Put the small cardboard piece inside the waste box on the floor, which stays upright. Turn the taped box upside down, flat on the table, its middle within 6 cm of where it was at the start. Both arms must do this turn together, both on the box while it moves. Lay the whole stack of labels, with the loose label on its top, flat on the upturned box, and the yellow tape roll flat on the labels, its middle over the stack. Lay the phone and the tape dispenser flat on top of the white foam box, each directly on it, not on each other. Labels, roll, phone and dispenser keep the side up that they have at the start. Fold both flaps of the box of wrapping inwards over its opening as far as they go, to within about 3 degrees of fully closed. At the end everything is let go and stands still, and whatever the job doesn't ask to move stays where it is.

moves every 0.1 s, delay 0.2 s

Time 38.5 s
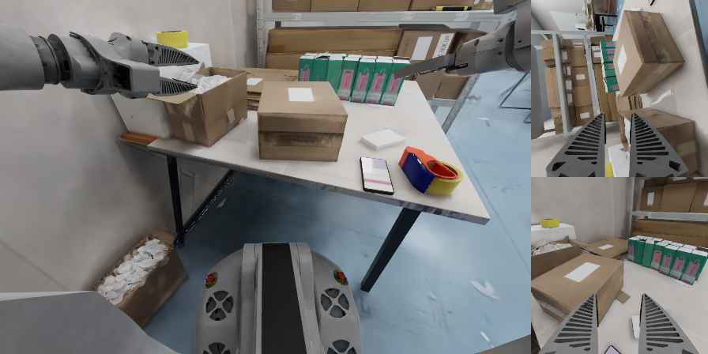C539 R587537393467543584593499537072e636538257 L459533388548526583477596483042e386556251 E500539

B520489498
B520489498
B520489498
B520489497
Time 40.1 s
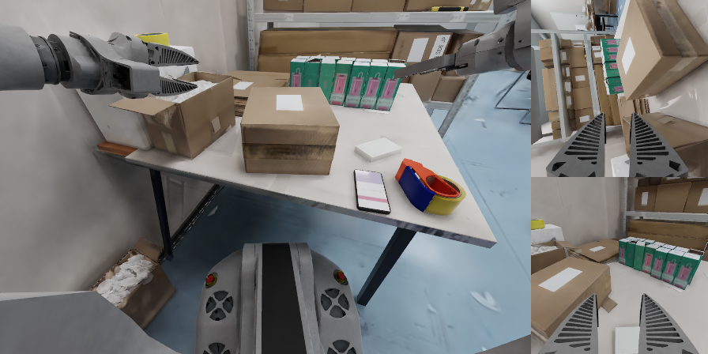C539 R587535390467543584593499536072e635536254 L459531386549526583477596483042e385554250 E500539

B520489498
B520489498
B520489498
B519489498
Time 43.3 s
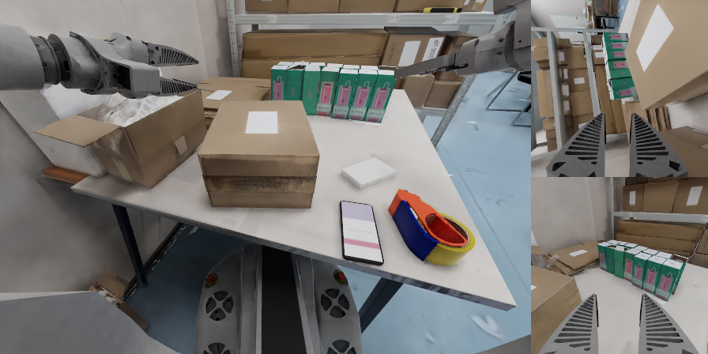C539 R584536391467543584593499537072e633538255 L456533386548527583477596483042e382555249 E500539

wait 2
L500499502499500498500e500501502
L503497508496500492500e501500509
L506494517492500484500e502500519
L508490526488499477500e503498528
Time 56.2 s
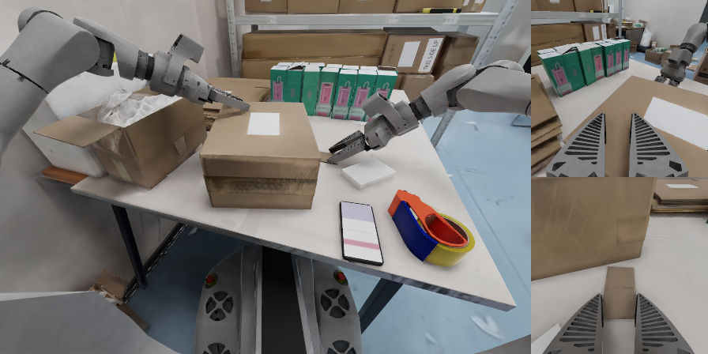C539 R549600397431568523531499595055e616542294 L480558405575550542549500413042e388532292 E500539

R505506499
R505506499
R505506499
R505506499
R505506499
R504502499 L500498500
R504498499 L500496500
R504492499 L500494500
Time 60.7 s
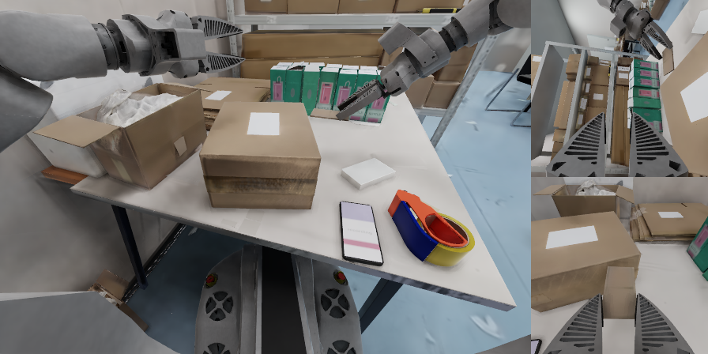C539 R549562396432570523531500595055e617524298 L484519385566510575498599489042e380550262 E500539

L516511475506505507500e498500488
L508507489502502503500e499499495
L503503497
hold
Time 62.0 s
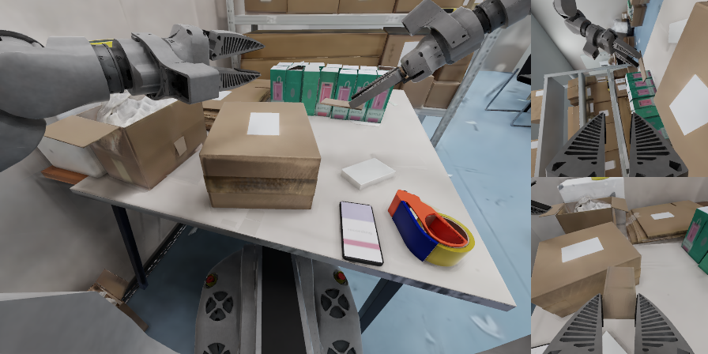C539 R553552389430567524540510591055e621519292 L493523371571509570483598504042e379550254 E500539

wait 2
R490493501501500501490e500499501
R466473500504499504490e499497502
R438449493508498508490e498493504
R423441480508497508490e498492504
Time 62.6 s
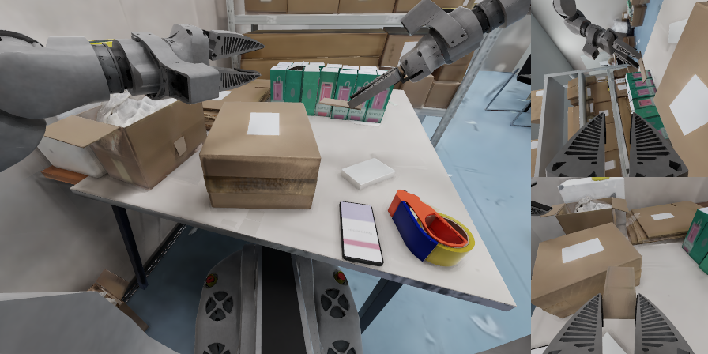C539 R550550389429566525540509591055e621518292 L493523371571509570483598504042e379550254 E500539

R427451467506496506490e498491504
R441467463504496503490e498493504
R464482472502497500490e498495503
R485496487e499498502
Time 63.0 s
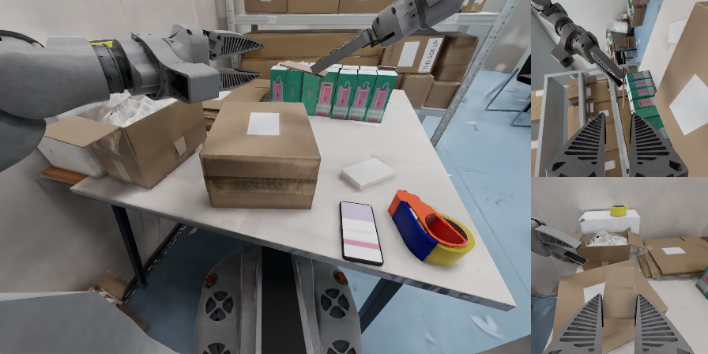C539 R523528380422555528536503593055e621515293 L493523371571509570483598504042e379550254 E500539

R496500497
hold
hold
hold
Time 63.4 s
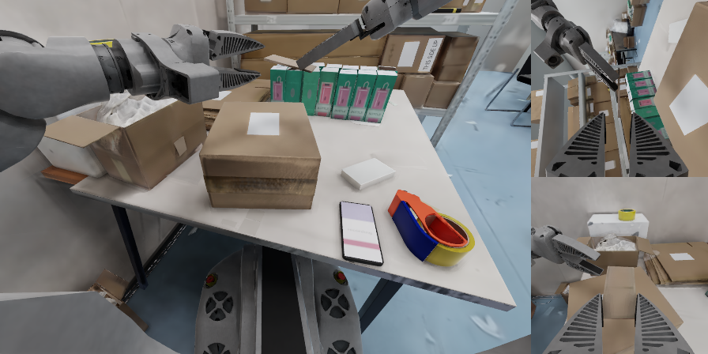C539 R516525375421556527534502594055e620514293 L493523371571509570483598504042e379550255 E500539

L503500502e500498504
L510500507e500494512
L516498513500501499500e500489521
L517496517e500485525
L511496520502499500500e500485523
L505495515502498501500e500489515
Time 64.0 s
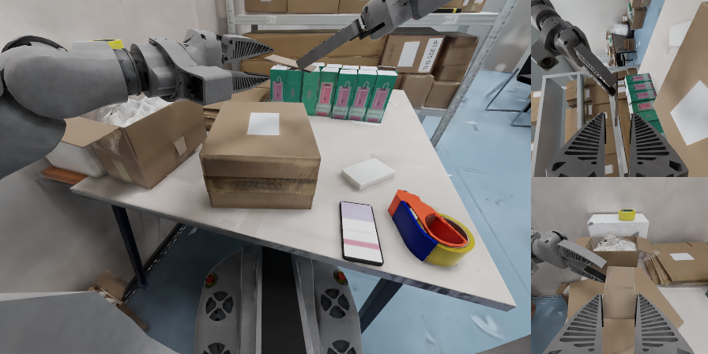C539 R516525375421556527534502594055e620514293 L499525374572510569484599503042e379548259 E500539

L501495508e500494507
L499495503
L499498501
hold
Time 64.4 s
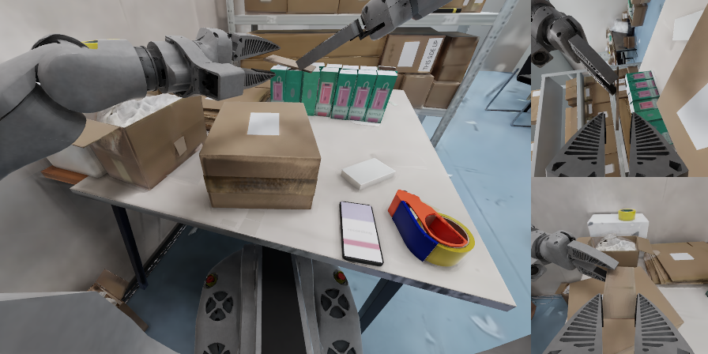C539 R516525375421556527534502594055e620514293 L501525378571510570483599503042e379544265 E500539

hold
hold
L499499500500500500460
L500499500500500500460
L500500500500500500476
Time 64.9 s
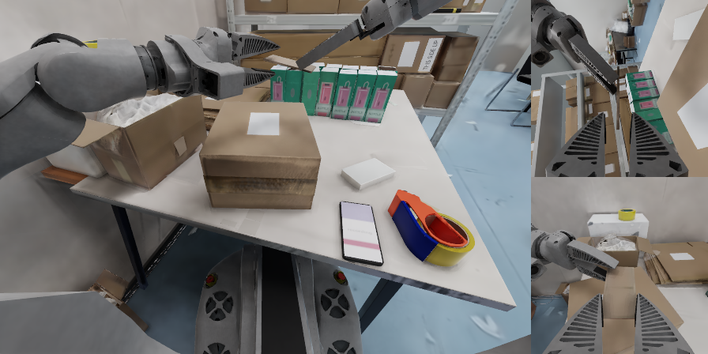C539 R516525375421556527534502594055e620514293 L501524379571510570483598504042e379544265 E500539

hold
hold
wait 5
R500500500500500500526
R500500500500500500526
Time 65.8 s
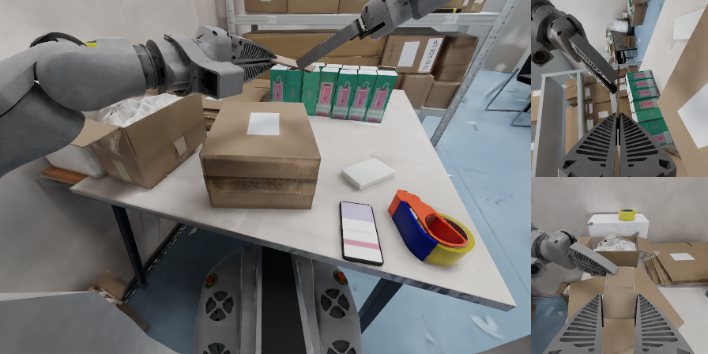C539 R516525375421556527534502594055e620514294 L501524379571509570483598504003e379544265 E500539

R500500500500500500524
R500500500500500500505
hold
hold
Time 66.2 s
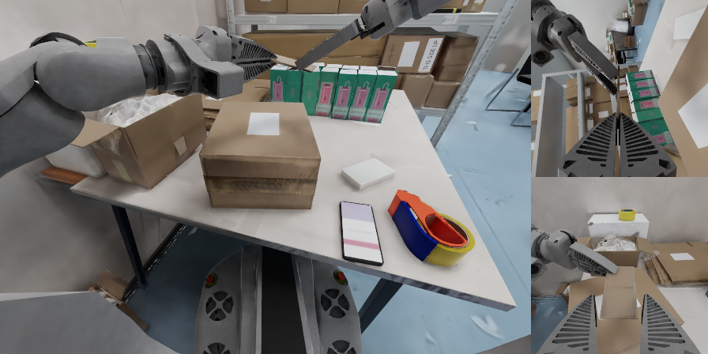C539 R516525375421556527534502594078e620514293 L501524379571509570483598504003e379544265 E500539

hold
R505490498
R510480497
R519462495
R524450493
R518453495501500501460
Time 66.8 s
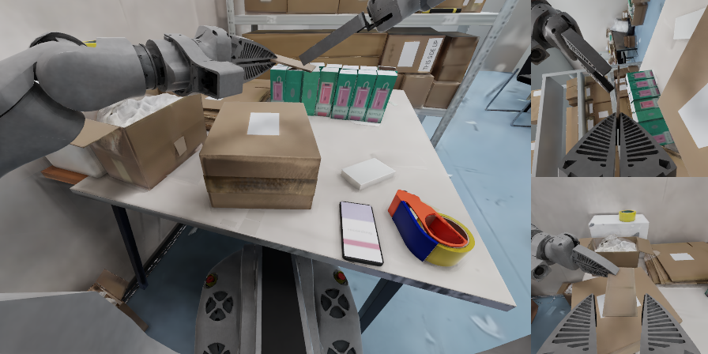C539 R519521374421556526533503594079e620512294 L501524379571509570483598504003e379544265 E500539

R509462498501500501460
R504480499501500500460
R501492500501500500465
R501499500500500500473
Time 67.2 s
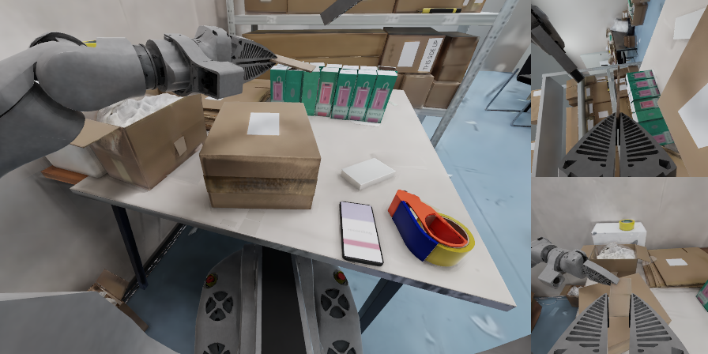C539 R525506372421555527533502594031e619505294 L501524379571509570483598504003e379544265 E500539

hold
hold
hold
hold
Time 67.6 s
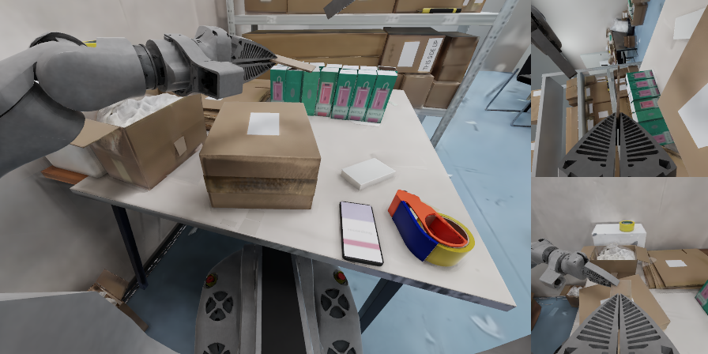C539 R525505372421555527533502594000e619504294 L501524379571509570483598504003e379544265 E500539

hold
L501501499e501502500
L503501495499501497497e502509498
L504500491498502493497e504519493
L504501487497503489497e507528488
L502502484495503486497e510536482
L496503483494502483497e514542474
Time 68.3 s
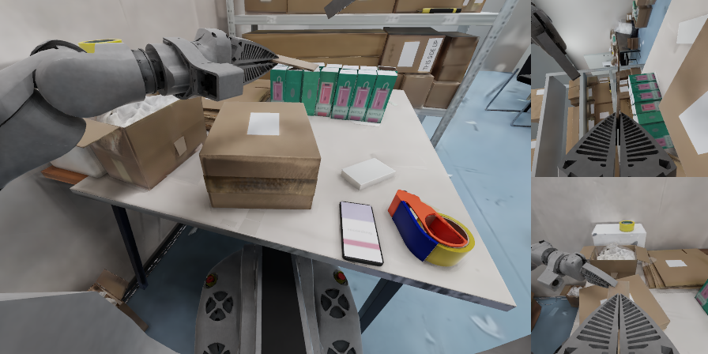C539 R525505372421555527533502594000e619504294 L502524376572506569489599503003e381549262 E500539

L487503483493500481497e518546464
L475507485492498479497e522547453
L463512488491495478497e526544442
L449519490490492479497e531537431
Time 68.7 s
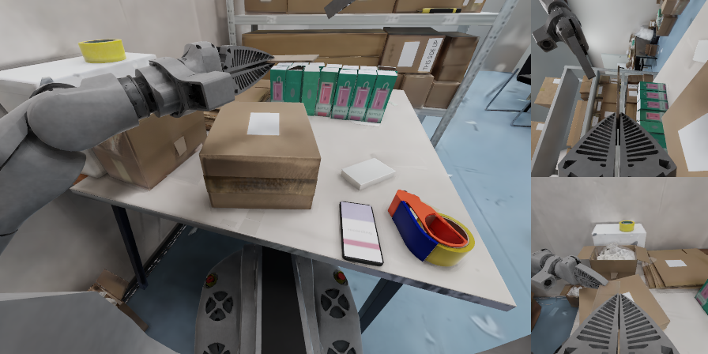C539 R525505372421555527533502594000e619504294 L498523370573494568511599497003e386564251 E500539

L436527490489488480497e536528422
L425537488489484481497e540517414
L417547483488481484497e545503410
L412555476487479487497e548488410
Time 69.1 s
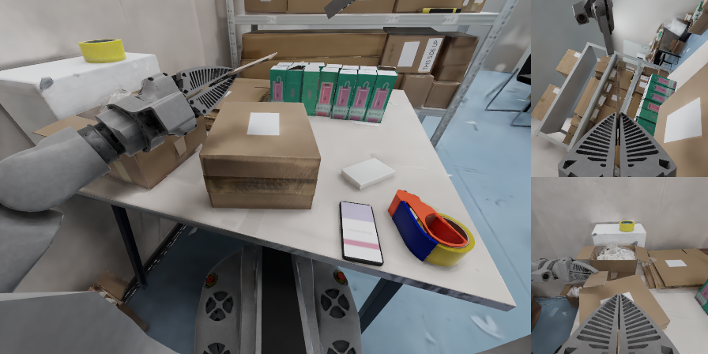C539 R525505372421555527533502594000e619504294 L479528366563484576535593490003e396577229 E500539

L410558467486478490497e549475414
L411560458485478494497e551462421
L416559450485478498497e551453430
L423554444485480500497e549447441
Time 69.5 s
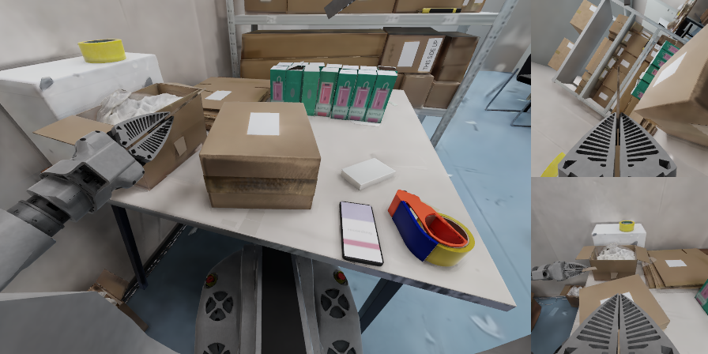C539 R525505372421555527533502594000e619504294 L441549355532490594555583490003e417572192 E500539

L431547441485481502497e546444452
L441538442486483503497e543445463
L451530446487486504497e537450474
L462521454489489504497e530458483
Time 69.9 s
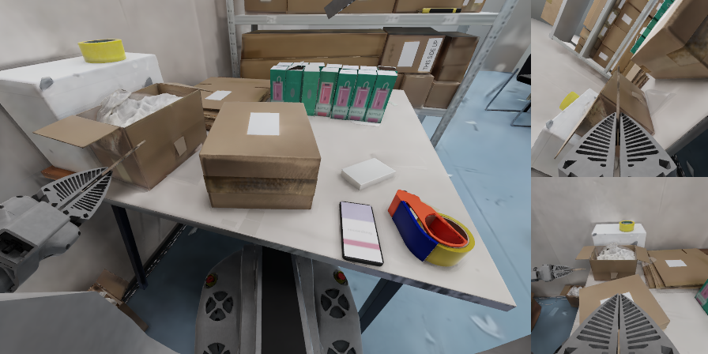C539 R525505372421555527533502594000e619504294 L414566336509507599556582489003e434555171 E500539

L473514465492492503497e522469489
L484507479496496502497e513481495
L493503491e505493498
L497501498
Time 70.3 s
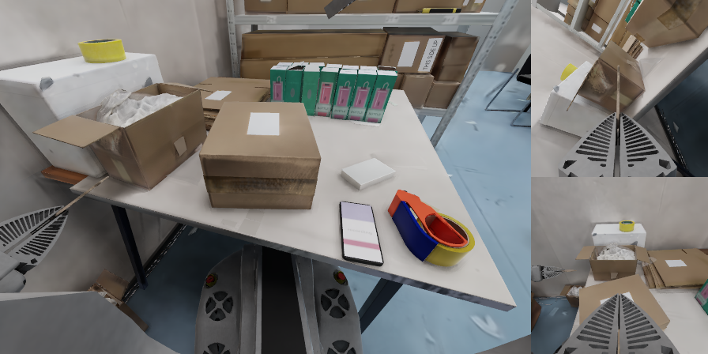C539 R525505372421555527533502594000e619504294 L398575317492522597553583485003e446538163 E500539

L498500499
L498500500
L498500500
L498500500
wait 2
L495504500499499499497e500502501
L485514499499496498497e497507502
L473529499498494497497e492516505
